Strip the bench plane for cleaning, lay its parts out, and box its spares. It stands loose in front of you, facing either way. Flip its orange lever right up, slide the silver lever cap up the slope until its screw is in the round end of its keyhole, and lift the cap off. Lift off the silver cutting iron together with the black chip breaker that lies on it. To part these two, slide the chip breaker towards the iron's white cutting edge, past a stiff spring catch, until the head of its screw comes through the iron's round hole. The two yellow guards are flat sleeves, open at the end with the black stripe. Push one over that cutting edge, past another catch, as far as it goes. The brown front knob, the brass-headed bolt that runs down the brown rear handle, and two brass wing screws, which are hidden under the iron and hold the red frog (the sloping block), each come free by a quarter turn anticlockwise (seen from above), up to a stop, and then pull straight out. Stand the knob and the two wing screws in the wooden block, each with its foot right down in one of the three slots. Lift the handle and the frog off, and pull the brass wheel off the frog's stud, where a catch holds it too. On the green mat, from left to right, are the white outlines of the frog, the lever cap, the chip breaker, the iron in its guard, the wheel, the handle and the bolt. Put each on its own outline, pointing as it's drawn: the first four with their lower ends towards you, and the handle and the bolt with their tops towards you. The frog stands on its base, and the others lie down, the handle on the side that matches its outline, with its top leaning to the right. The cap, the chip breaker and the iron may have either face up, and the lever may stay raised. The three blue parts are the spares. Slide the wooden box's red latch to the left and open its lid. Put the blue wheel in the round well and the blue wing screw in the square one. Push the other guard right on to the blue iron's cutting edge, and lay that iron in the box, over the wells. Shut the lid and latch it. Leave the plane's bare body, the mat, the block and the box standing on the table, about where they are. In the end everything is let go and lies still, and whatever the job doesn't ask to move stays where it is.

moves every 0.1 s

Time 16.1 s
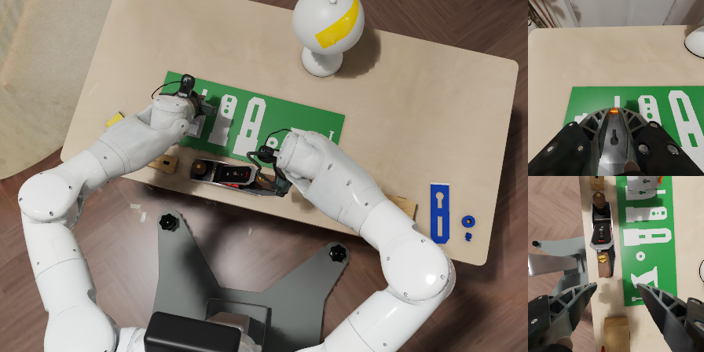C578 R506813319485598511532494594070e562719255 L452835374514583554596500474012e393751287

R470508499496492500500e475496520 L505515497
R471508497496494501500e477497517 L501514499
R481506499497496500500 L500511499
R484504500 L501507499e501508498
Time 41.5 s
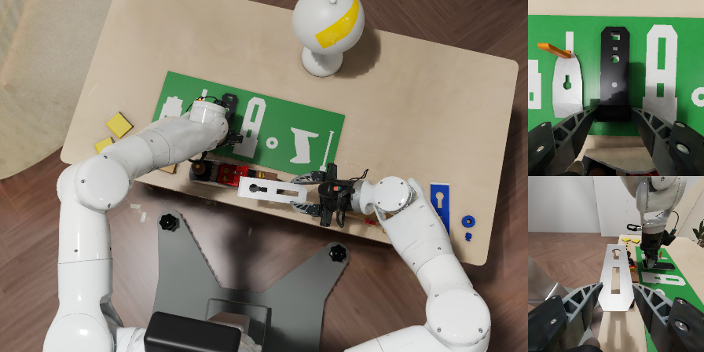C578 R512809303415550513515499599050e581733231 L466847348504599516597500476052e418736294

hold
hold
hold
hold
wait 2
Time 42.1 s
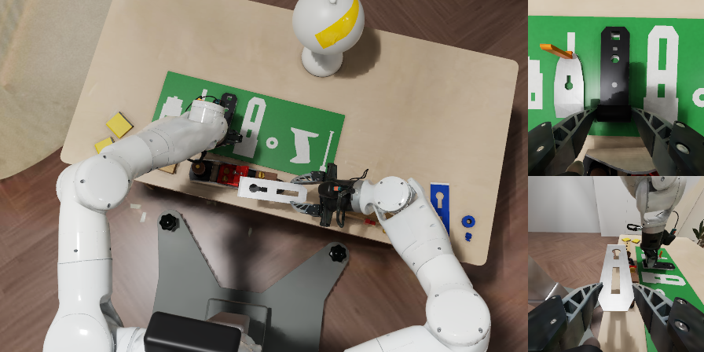C578 R512809303415550513515499599050e581733231 L466847349504599517597500476052e418736294

L500500500500500500514
L500500500500500500508
L500500500500500500505
hold
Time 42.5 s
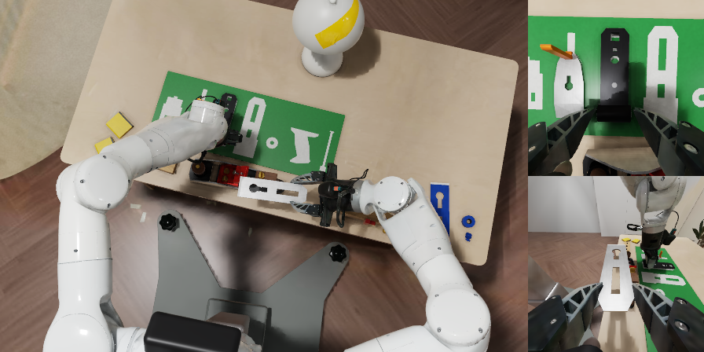C578 R512809303415550513515499599050e581733231 L466847349504599517597500476060e417735294

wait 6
L500488498500500500509
L500475497500500500509
L492472498500504500506
L483478497499509500500e474486497
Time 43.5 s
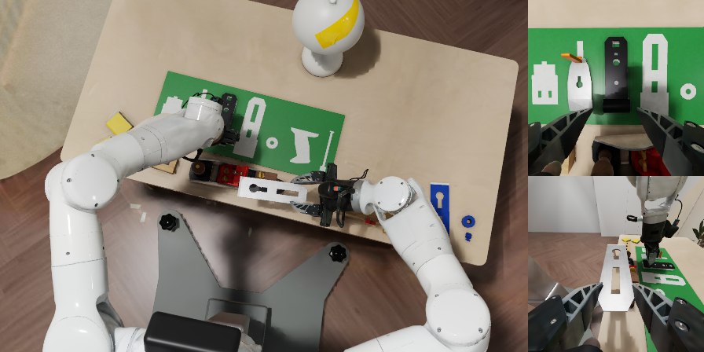C578 R512809303415550513515499599050e581733231 L463839348504599516596501472068e413730294

L471487496499510501500e468491495
L468493495499510500500
L467495494499510500500
L465497495499509501500
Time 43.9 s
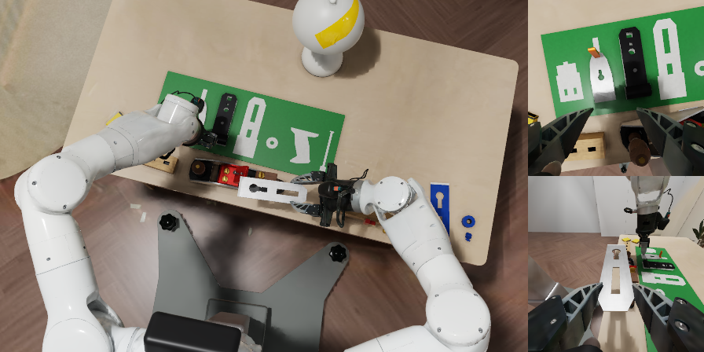C578 R512809303415550513515499599050e581733231 L449836346505599514590501457069e401727291

L465498495499510501500
L466500495499510501500
L466501495498510501500
L465501495498510501500
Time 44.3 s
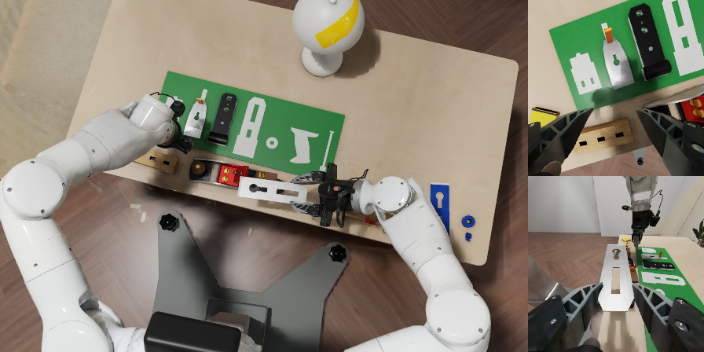C578 R512809303415550513515499599050e581733231 L435836345506599512583502444069e392726288

L464501496499509500500
L465502495499510500500
L465502495499510501500
L465502496499510501500
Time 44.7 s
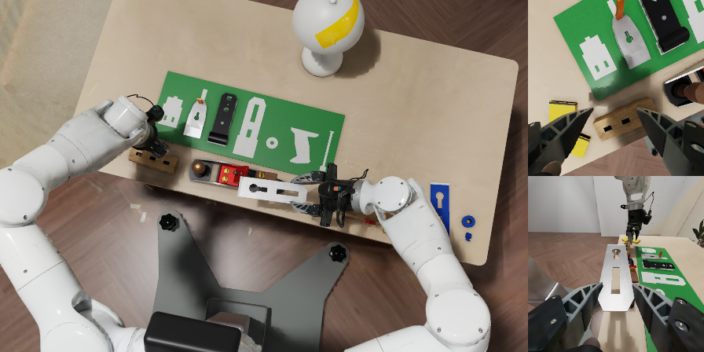C578 R512809303415550513515499599050e581733231 L421837343507599509573502431069e384725284

L465502496499510500500
L463503497499509500500
L464503497499509501500
L464503497500510501500
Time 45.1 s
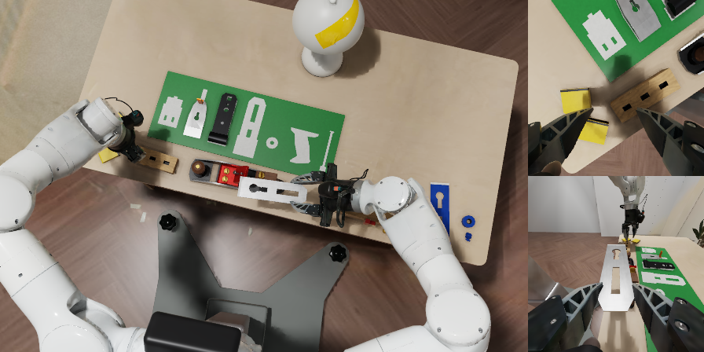C578 R512809303415550513515499599050e581733231 L407838341507599507561501421069e379723281

L466503497500509500500
L469503497499507500500
L477502498499506500500
L482501499500505500500
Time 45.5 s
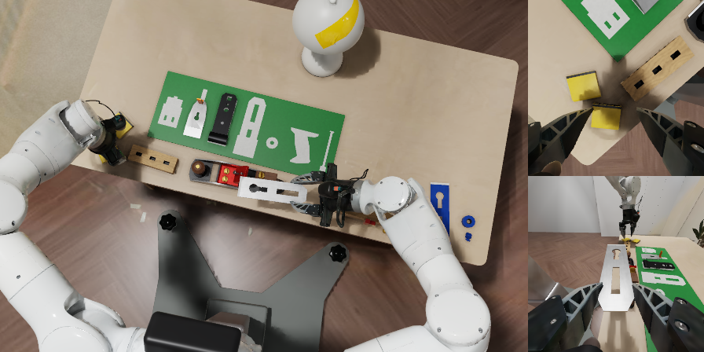C578 R512809303415550513515499599050e581733231 L396840340508599506552500415069e377723279

L484501499500504500500
L486501498500503500500
L489501499500503501500
L492501499
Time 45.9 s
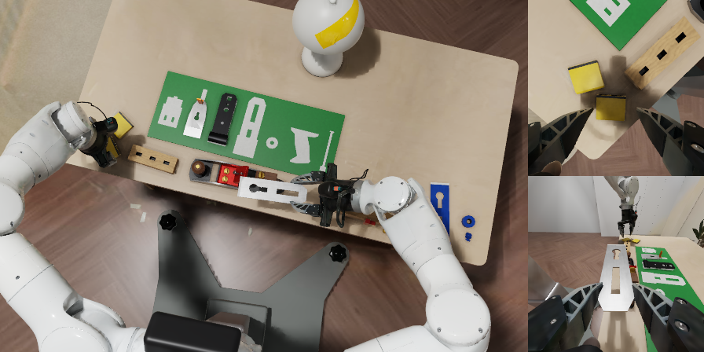C578 R512809303415550513515499599050e581733231 L391840340508600505548501412069e376723278

L493500500500502500500
L493500499499503500500
L492501499
L493501500500502500500
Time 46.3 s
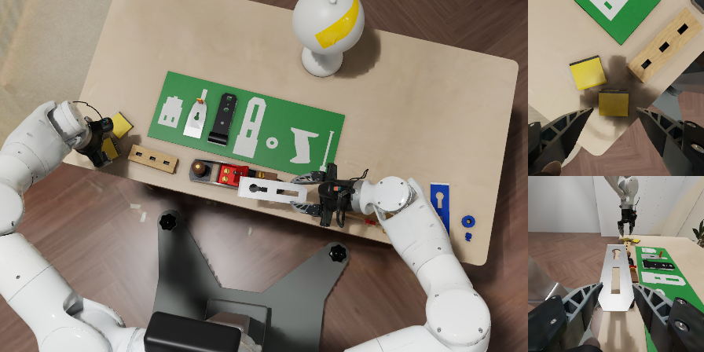C578 R512809303415550513515499599050e581733231 L388840340508600505545501411069e376723278

L496501499e496503497
L498500499
hold
hold
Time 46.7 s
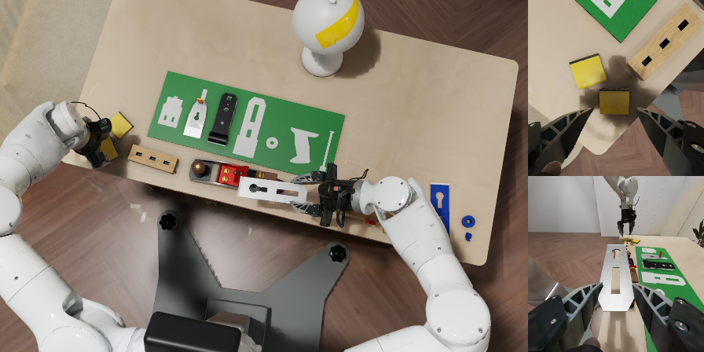C578 R512809303415550513515499599050e581733231 L387841340508600505545501410069e375724277

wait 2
L500507500
L500513500
L501514500
L502511501
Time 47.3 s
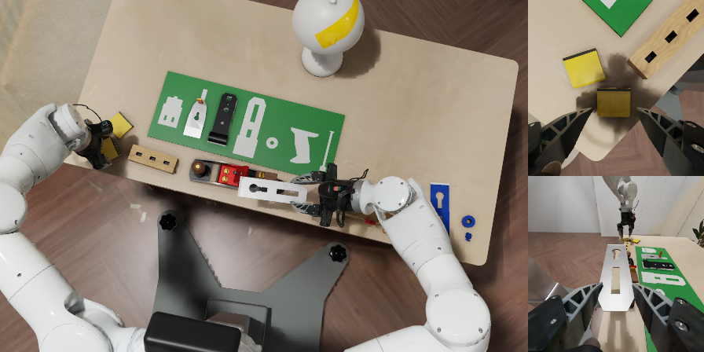C578 R512809303415550513515499599050e581733231 L387845339508600504545500411069e376727279

L502509501
L502508501
L502507501
L502507501
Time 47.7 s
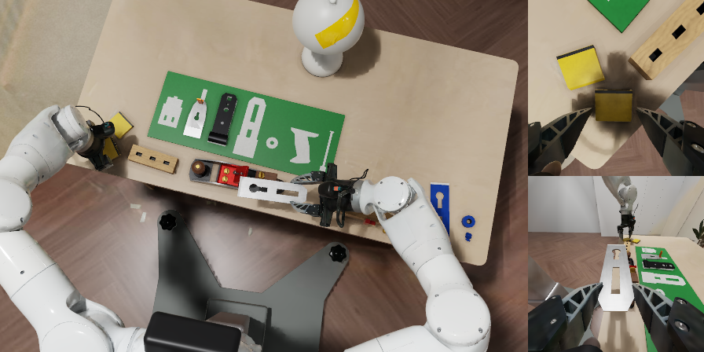C578 R512809303415550513515499599050e581733231 L387848340508600504545500411069e377729280

L502508501
L502505501
L501502501
hold
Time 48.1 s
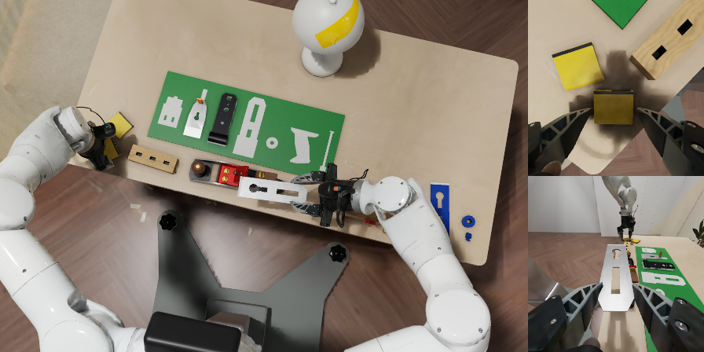C578 R512809303415550513515499599050e581733231 L387850340508600504545500411069e377730280

L502500501
L502500500
L502500500
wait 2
L501500500500501500477
L501500500500501500477
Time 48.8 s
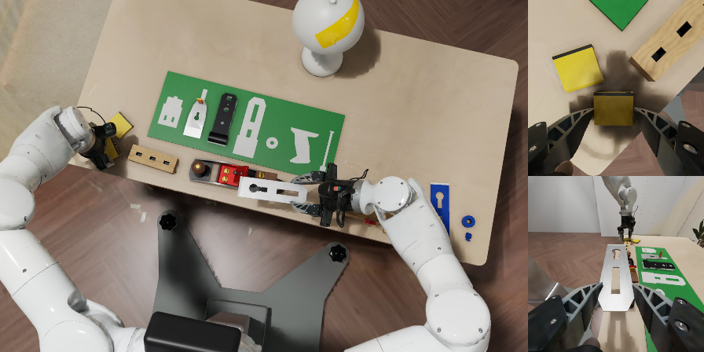C578 R512809303415550513515499599050e581733231 L387850340508600504544500410059e377730280

L500500500500500500486
L499500500500500500489
L499500500500500500489
L499500500500500500489
L499494500
L499488500
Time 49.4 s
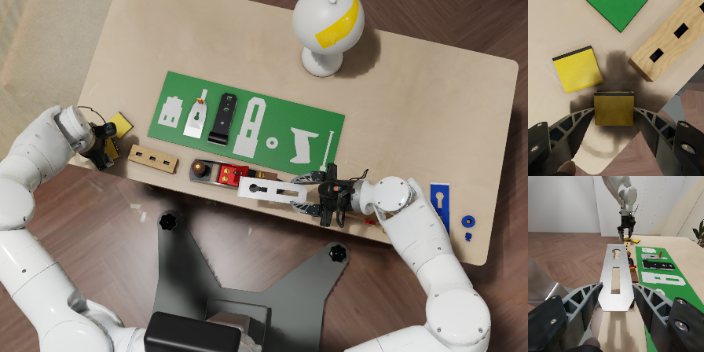C578 R512809303415550513515499599050e581733231 L388848340508600504544500410058e377729280

L499476501
L499468500
L500478502
L501492502
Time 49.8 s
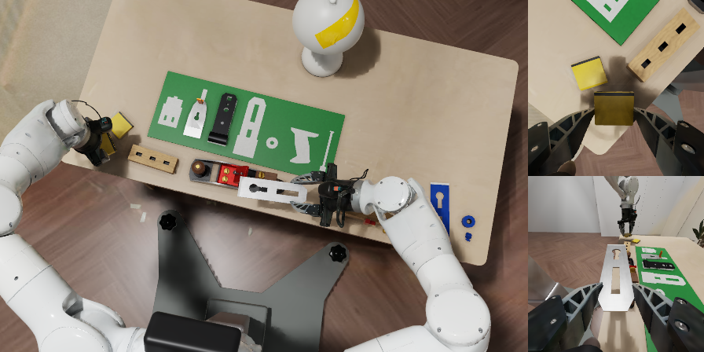C578 R512809303415550513515499599050e581733231 L388840340508600505544501410058e375724277

L499500499
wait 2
L510495495500502500490
L521491490500505500490
L531487488500507499490
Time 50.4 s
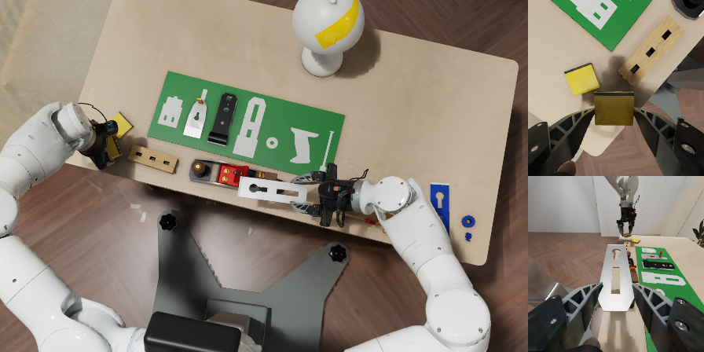C578 R512809303415550513515499599050e581733231 L393837337508600504540500408058e374721276

L532486488500507500490
L530486489500506500490
L531486489501507500490
L532486489501507500490e498494496
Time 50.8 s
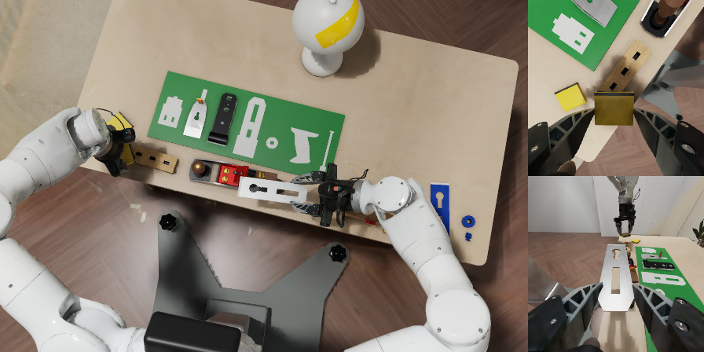C578 R512809303415550513515499599050e581733231 L405832332508600503532500405058e375717275

L532486489500507500490e499495497
L533486489500507499490
L533486488501507499490
L532486489501507499490
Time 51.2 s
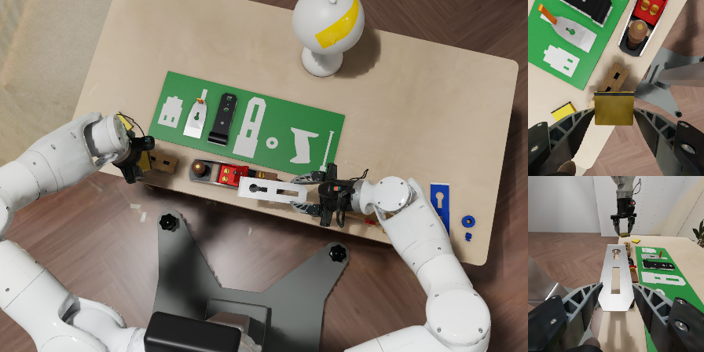C578 R512809303415550513515499599050e581733231 L417827327509600502523500403058e375715275

L532486488500507499490
L533486489500507500490
L532487489501507500490
L532487489501507500490
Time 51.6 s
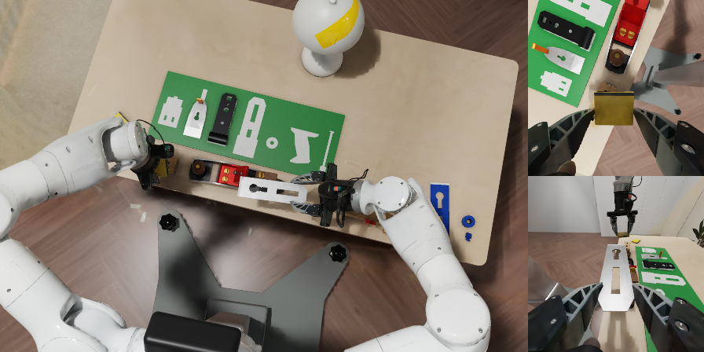C578 R512809303415550513515499599050e581733231 L429822322509600502514500401058e379711276

L533487488500508500490
L533487489500508500490
L532487489501507500490e510496505
L533487488501507499490e512495505
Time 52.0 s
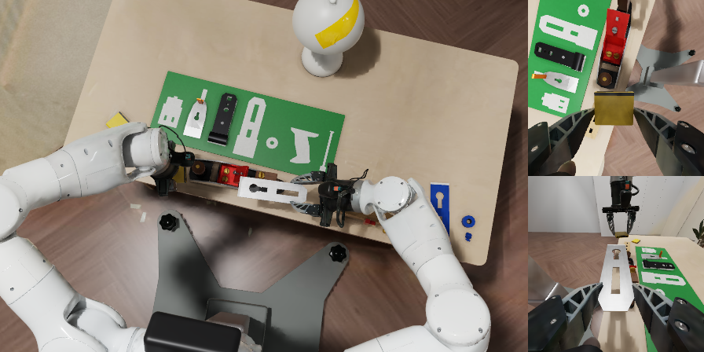C578 R512809303415550513515499599050e581733231 L442817318509600501504501400058e383709278

L533488488500507499490
L532488489500507500490
L533488489501507500490
L532489489501507500490
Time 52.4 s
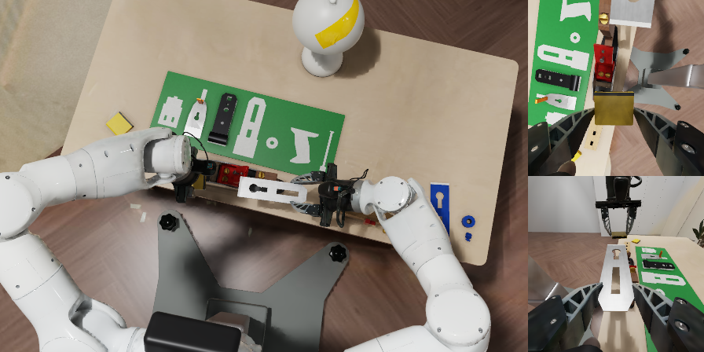C578 R512809303415550513515499599050e581733231 L455812313510600501494501400058e390706281

L529492490500506500490
L525494493500505500490
L521496495500504500490e519491503
L517497496500503499490e518490501
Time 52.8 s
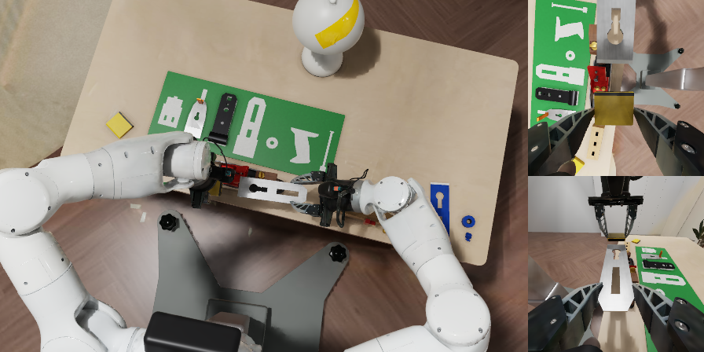C578 R512809303415550513515499599050e581733231 L464810310510599500488501401058e397704283

L510497499
L507498500
L508499500
L509500499
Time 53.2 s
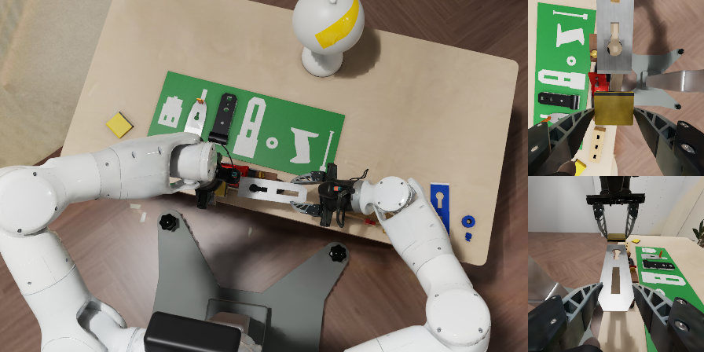C578 R512809303415550513515499599050e581733231 L468810309510599500487501401058e400702283

L509500499e514493500
L509500499e515492500
L507499502
L505500501
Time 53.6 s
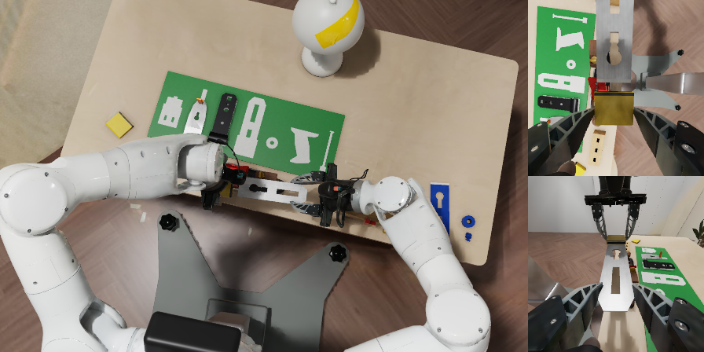C578 R512809303415550513515499599050e581733231 L471810309510599500487501401058e404701283

L503500500
hold
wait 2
L504500499
L507500499500501501490
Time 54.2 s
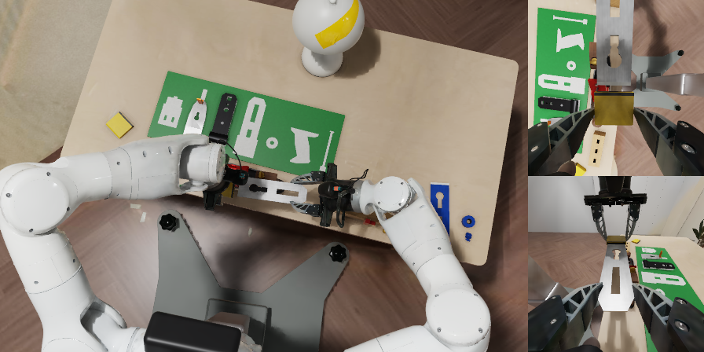C578 R512809303415550513515499599050e581733231 L472810309510599500487501401058e405700283

L508499499
L509499499
L509500499e512494499
L509500499e514493498
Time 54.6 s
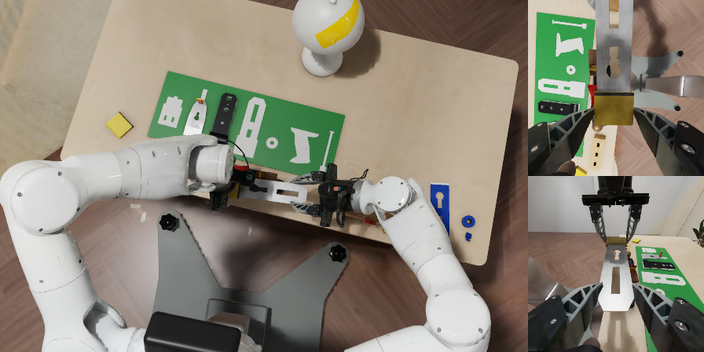C578 R513809303415550513514499599050e581733231 L475810308510600500486501401058e409700284

L508499500
L509499499
L508499499
L509499499
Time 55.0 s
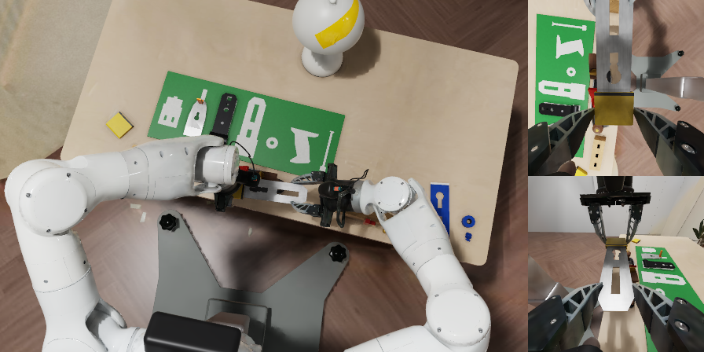C578 R513809303415550513515499599050e581733231 L478809308509600500486501401058e413699284

L511499499e512495498
L508499499e511494497
L506499500
L509499499
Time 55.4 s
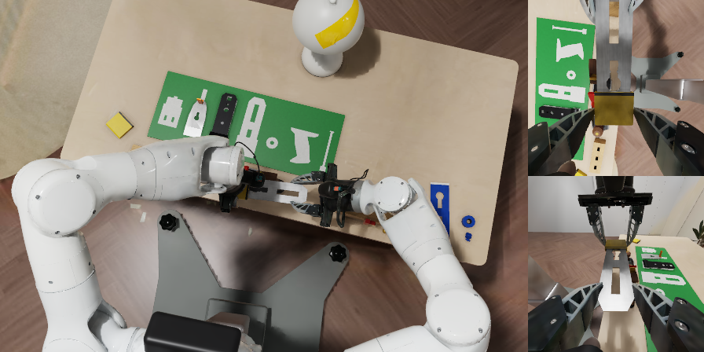C578 R513809303415550513515499599050e581733231 L480810307509600500486501401058e416698283

L512499499
L512499498
L508499499
L508499499e510495497
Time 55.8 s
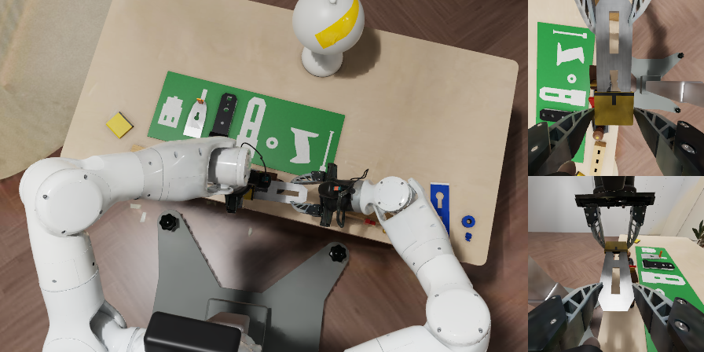C578 R513809303415550513515499599050e581733231 L484809307509600500486501401058e419698284

L509499499e511495496
L505499500
L504499500
L505499500
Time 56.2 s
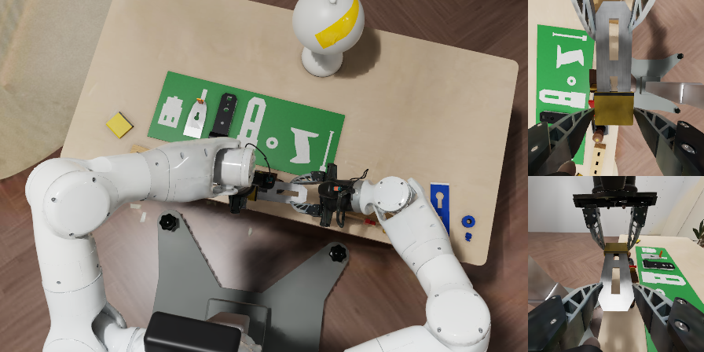C578 R513809303415550513515499599050e581733231 L485809307509600500486501401058e421697283

L502499500
L498499500
hold
Le502495497
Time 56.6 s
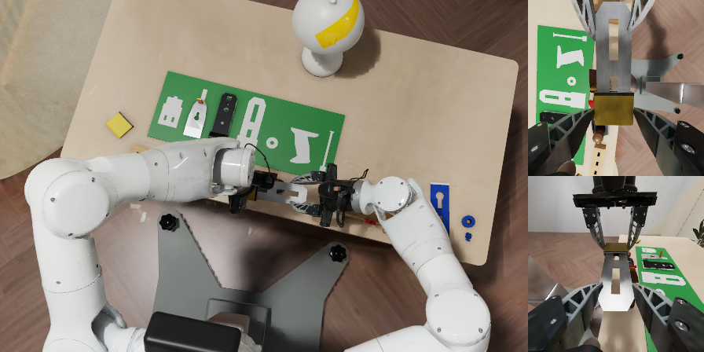C578 R512809303415550513514499599050e581733231 L485809307509600500486501401058e421697283

Le503495497
hold
hold
hold
hold
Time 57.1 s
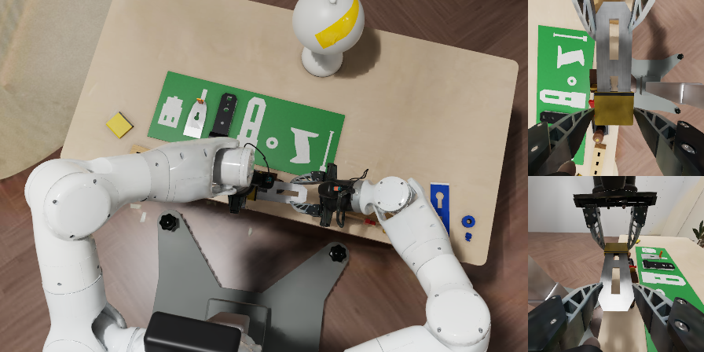C578 R512809303415550513515499599050e581733231 L485809307509600500486501401058e422696282

R500501500500500500518
R501501500500500500518
R501500500500500500513
R500500500
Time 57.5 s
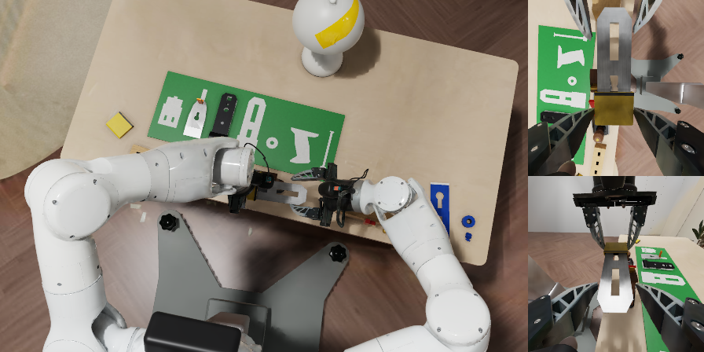C578 R513809304415550513515499599066e581733231 L485809307509600500486501401058e422696282

hold
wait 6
R507496499
R513493498
R517490500
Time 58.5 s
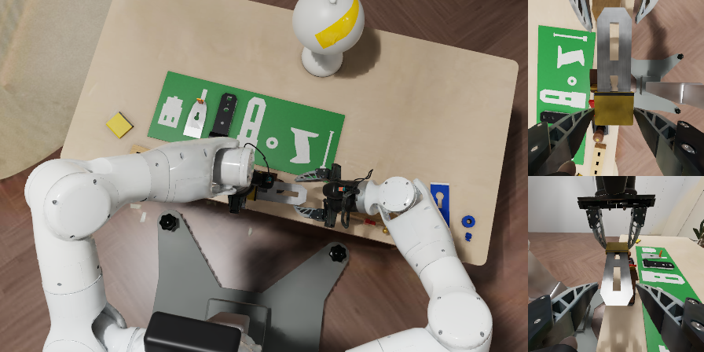C578 R516808303414550512514500599066e582732229 L485809307509600500486501401058e422696282

R517489500
R511490501500505498500
R506492502500510497500
R501490499500514496500
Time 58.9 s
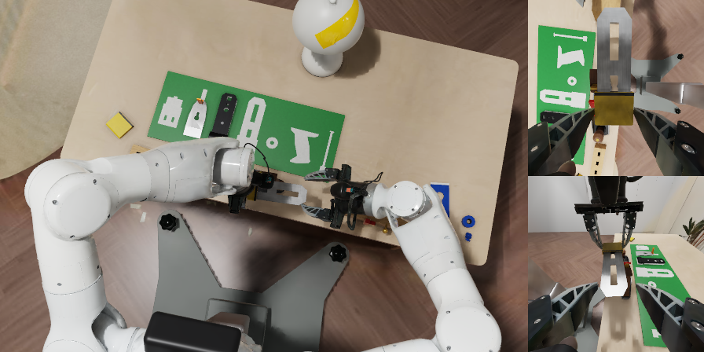C578 R520805303418553521524500597066e584731222 L485809307509600500486501401058e422696282

R502488498500517495500
R499485495501518497500 L500493502500495500490
R498486494502518498500 L500485503500490500490
R497494492502518499500 L501481514500486500490e503490493
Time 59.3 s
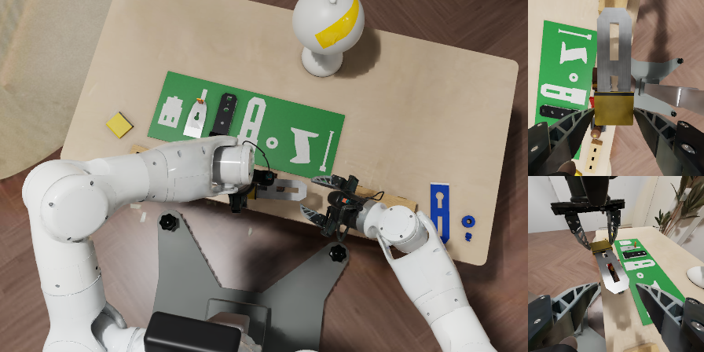C578 R521801302430557542550497587066e587733205 L485806307509600500496500400058e422695281

R495501492503518500500 L501482523500483500490e507491493
R495508492503518501500 L498491531501481501490
R495510493503517503500 L498499533501481501490
R496512494503517504500 L498509531500481501490
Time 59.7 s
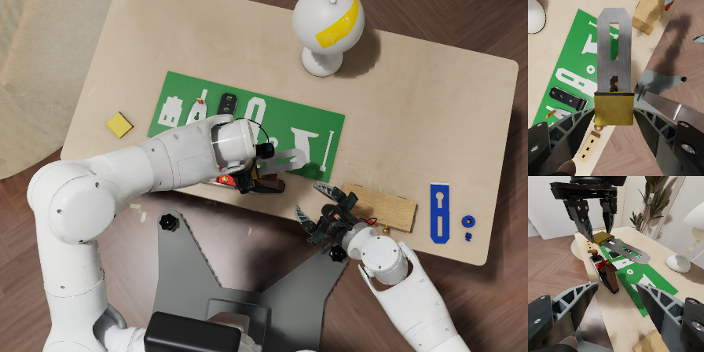C578 R520803301443553563571493570066e586737194 L485803318508600502523500403058e425695281

R497513495504517504500 L499514529500481501490e519511505
R497513495505517505500 L498518526499481501490e522511504
R497514495505516506500 L497519527500482501490
R497515495505515508500 L497522525501481501490
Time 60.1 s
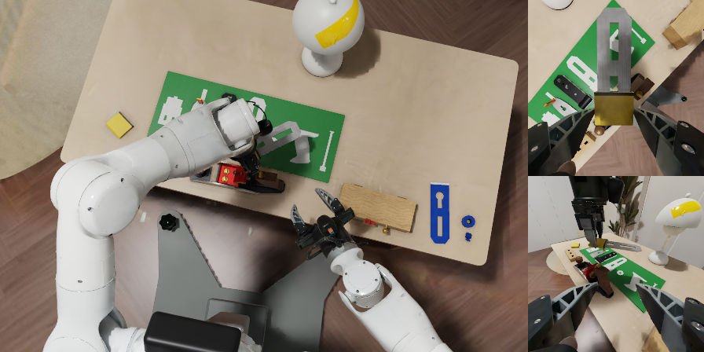C578 R521807301458542580587494549066e586738194 L485810329507600503549499413058e432701284

R497515496506515508500 L498525521500481501490
R497516495506513507500 L498527517500482501490
R496516494506510507500e500510530 L498528517500481501490e519521505
R499512496502506504500e499510514 L498529514500481501490e519522504
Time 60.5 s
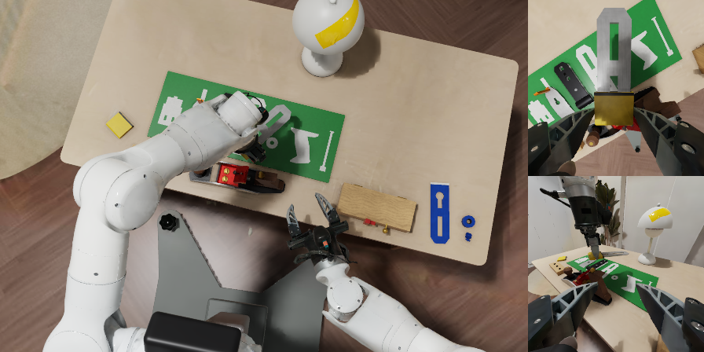C578 R520811300469530590595499533066e587739205 L485820335506600504571499430058e438709287

R499507497 L497529515501482501490
L497530511500482501490
L498531509500482501490
L499532507500482500490
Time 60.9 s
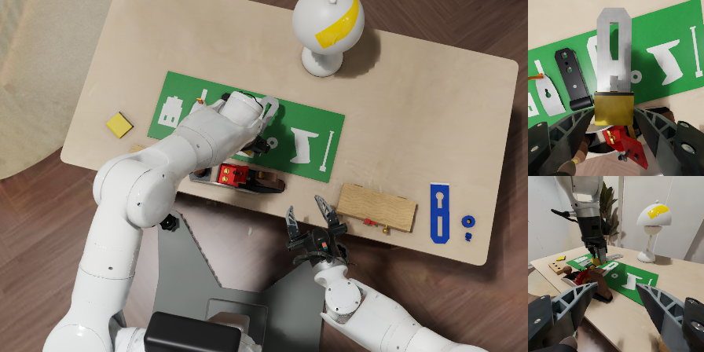C578 R520812300470531590595500531066e587740205 L485832340504600506588499452058e442719289

L499530505500483500490e490533510
L498520502500489500490e485526510
L503516499499490498490
L502515501500490499490
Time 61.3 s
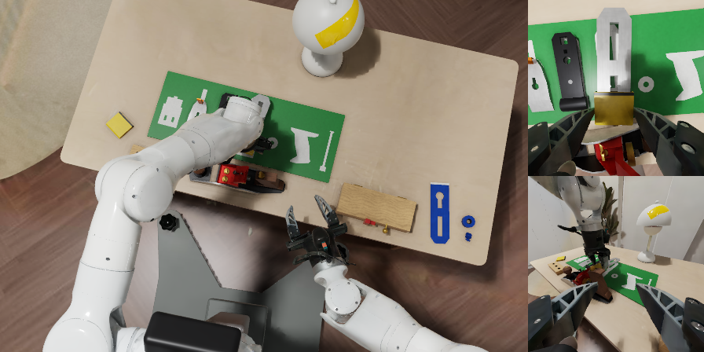C578 R520812300470530590595500531066e587740205 L484840341502600507595500468058e439728291

L500515500500491500490
L499510499499494499490
L501508499
L499508501e490516503
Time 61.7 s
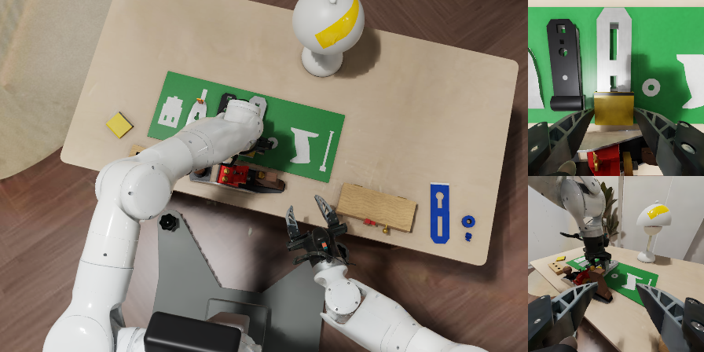C578 R520812300470530590595500531066e587740205 L484844341502600507596500474058e437734292

L499508501e488518503
L501509499
L500508500
L499507500
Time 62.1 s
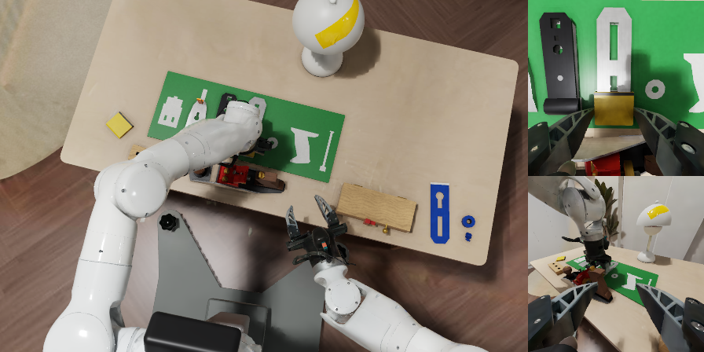C578 R520812300470530590595500531066e587740205 L484847341503600507597499475058e435739293

L499504500e493512501
L499502500e493510501
hold
hold
